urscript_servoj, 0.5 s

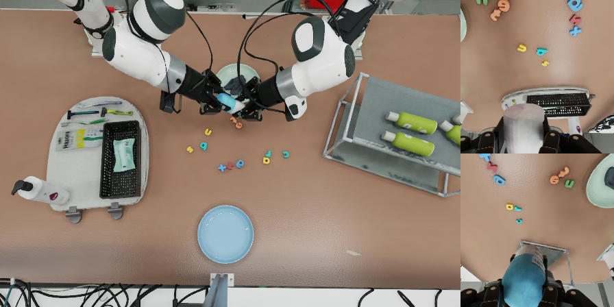R joints 18 12 25 -113 52 145 94, 468 12 307, 0 71 -71, -100 1 1, 39. L joints -27 9 -10 -119 -64 140 -80, 467 42 271, -2 -71 -70, 100 -1 -1, 45. Camera 882 21 1035, -33 0 -95, 0 100 1
servoj([0.3196, 0.2028, 0.4330, -1.9639, 0.9085, 2.5296, 1.6384]) # right
rq_move(142) # right
servoj([-0.4683, 0.1593, -0.1742, -2.0755, -1.1147, 2.4424, -1.3895]) # left
rq_move(127) # left

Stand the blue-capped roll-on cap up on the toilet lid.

servoj([0.3151, 0.2014, 0.4340, -1.9679, 0.9167, 2.5264, 1.6281]) # right
rq_move(254) # right
servoj([-0.4597, 0.1516, -0.1720, -2.0815, -1.1120, 2.4328, -1.3850]) # left
rq_move(81) # left
